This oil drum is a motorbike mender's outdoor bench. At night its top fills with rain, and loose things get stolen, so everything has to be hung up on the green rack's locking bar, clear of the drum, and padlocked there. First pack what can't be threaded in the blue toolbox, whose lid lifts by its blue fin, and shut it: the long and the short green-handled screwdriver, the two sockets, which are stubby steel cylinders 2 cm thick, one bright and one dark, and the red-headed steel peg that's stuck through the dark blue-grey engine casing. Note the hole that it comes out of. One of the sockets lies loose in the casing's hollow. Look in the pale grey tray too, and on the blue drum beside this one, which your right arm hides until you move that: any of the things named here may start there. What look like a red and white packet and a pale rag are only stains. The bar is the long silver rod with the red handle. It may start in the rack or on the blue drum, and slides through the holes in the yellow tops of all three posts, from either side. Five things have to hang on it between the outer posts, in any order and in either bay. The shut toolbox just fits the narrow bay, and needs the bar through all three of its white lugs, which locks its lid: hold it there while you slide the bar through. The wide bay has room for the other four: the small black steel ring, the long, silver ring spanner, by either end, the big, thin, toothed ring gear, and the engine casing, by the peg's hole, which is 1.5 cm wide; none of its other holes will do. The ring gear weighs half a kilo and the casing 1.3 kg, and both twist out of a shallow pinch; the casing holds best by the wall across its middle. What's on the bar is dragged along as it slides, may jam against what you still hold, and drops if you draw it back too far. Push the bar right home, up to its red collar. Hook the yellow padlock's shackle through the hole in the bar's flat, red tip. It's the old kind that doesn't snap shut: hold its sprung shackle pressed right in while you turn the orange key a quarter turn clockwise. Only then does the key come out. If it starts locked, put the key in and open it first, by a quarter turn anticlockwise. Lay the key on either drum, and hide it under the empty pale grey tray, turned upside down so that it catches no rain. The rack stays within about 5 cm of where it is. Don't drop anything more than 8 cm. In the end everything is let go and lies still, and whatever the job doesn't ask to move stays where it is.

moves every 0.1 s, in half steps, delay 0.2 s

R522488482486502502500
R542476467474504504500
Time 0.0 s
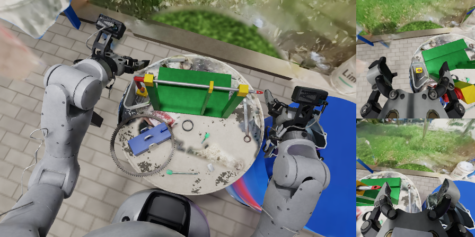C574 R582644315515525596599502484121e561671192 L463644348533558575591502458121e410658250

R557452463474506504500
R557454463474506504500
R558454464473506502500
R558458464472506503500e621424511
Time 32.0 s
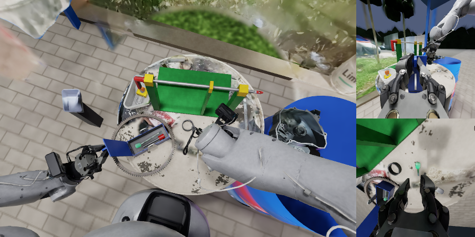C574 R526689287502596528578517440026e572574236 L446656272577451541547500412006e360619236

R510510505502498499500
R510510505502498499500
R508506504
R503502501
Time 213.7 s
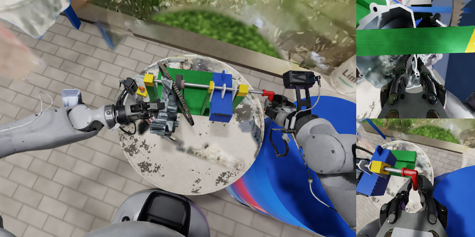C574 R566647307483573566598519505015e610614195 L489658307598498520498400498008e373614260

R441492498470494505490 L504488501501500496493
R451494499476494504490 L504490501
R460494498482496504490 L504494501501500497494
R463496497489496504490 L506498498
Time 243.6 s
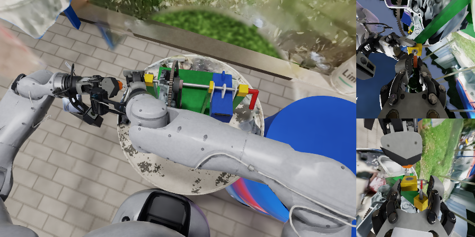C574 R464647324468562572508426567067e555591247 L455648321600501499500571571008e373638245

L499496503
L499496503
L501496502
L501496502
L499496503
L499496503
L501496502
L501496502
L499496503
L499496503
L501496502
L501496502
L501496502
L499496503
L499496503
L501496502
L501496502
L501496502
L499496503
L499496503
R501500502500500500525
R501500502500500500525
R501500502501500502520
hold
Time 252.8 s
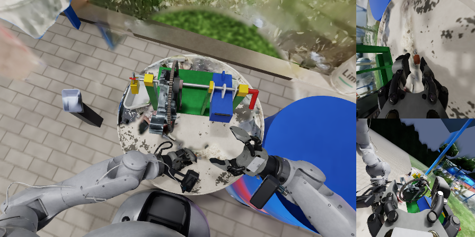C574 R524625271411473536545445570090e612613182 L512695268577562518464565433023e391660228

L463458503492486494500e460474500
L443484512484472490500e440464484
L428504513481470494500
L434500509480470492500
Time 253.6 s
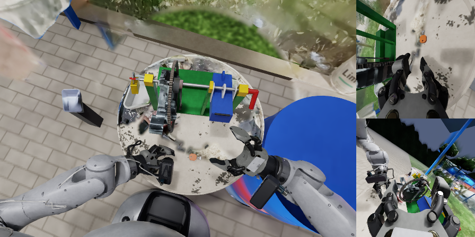C574 R524625271411473536545445570090e612613182 L491686272575558532497551414023e373648217

L432500510480468492500
L432500510480470492500
L434500509480470492500
L432500511480468492500
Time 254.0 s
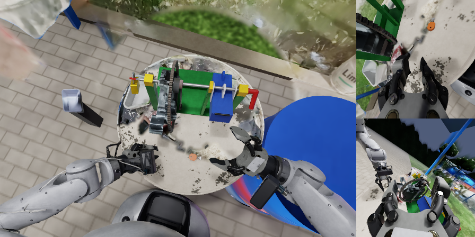C574 R524625271411473536545445570090e612613182 L477686274571558540520538410023e365639209

L434500511480470490500
L433500513480470492500
L435500519480468492500
L440498522480468492500
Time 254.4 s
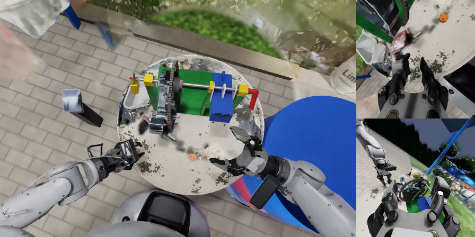C574 R524625271411473536545445570090e612613182 L464686277565560547543522412023e362632201

L445496532479468494500
L452494541479468494500
L463490556480470496500
L469490567479470499500
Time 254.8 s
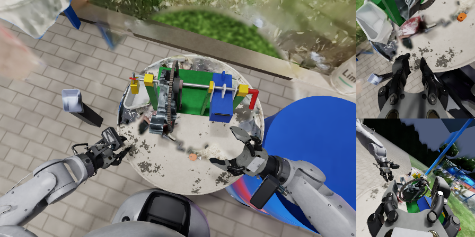C574 R524625271411473536545445570090e612613182 L453686283557565551563506422023e362632197

L487482576481476500500
L497482577482480502500
L503484566488484502500
L506484565488486502500
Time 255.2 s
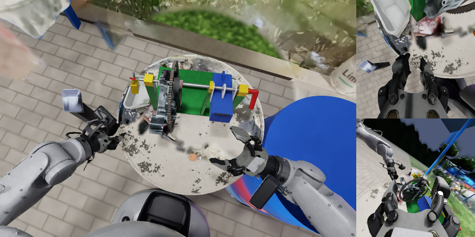C574 R524625271411473536545445570090e612613182 L448685296546574549577494436023e365638207

L508486569484484501500
L507482573486484502500
L509484573484484503500
L511484574484484501500
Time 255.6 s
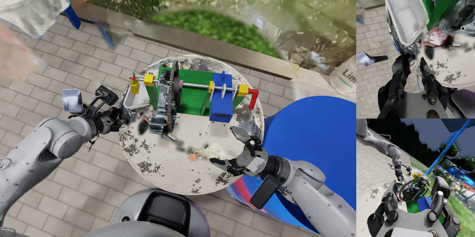C574 R524625271411473536545445570090e612613182 L448684309538581545584490447023e370644224

L511482572485484501500
L510484570484484501500e533482588
L510486570484484501500e528470588
L504486564487488504500
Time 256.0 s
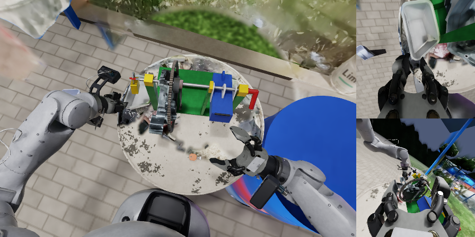C574 R524625271411473536545445570090e612613182 L449682323532587538590484460023e378645241

L503488543490492503500
L509498533494494500500
L509508529496494499500e508476531
L510510524496496499500e502470531
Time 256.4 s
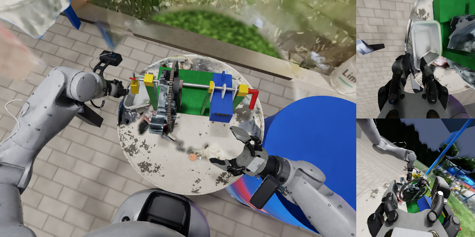C574 R524625271411473536545445570090e612613182 L449681333527590533593484468023e383641253

L501506523496496501500
L502504518496496501500
L506506513
L506506513498498501500e502480518
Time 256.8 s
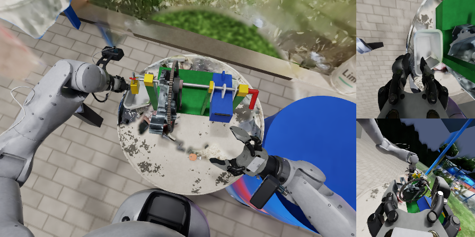C574 R524625271411473536545445570090e612613182 L450683337526592531594483472023e384638257

L506504513496498499500e500474519
L501502515
L502502512
L506502504
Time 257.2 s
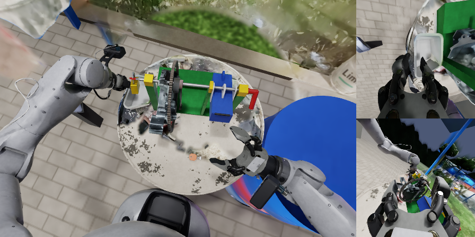C574 R524625271411473536545445570090e612613182 L451684339525592529595482474023e385635260

L504498501e497490505
L504498501e497490505
hold
hold
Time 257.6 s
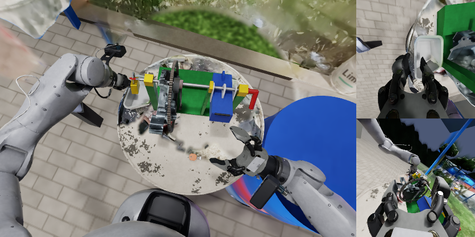C574 R524625271411473536545445570090e612613182 L451684340525592529595482474023e386635261

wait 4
L506514504
L511526509
L513530506
L508518504
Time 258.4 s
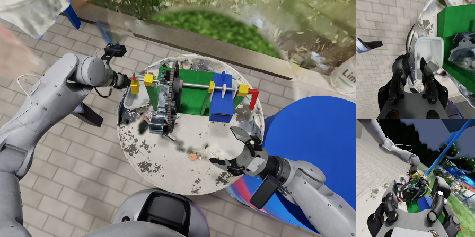C574 R524625271411473536545445570090e612613182 L452686341526592529595482474023e386634261

L505514503e501490508
L504516505e501490508
L499516504
L501514504
